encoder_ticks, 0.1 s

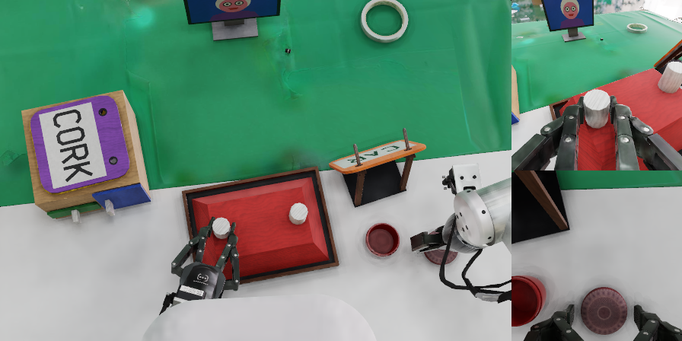R joints 43 46 -140 69 56 -64 106, 298 -359 14, 0 0 -100, -4 -100 0, 81. L joints 8 -7 112 -76 -11 -15 -77, 360 37 95, 84 -33 -43, -37 -93 0, 30. Camera 139 1 1314, 25 -3 -97, -11 -99 0
2534,2568,457,2830,2681,1315,3257,81,2138,1964,3318,1182,1919,1876,1176,30

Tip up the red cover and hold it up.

2534,2568,457,2830,2681,1315,3257,82,2134,1963,3319,1185,1919,1876,1174,0
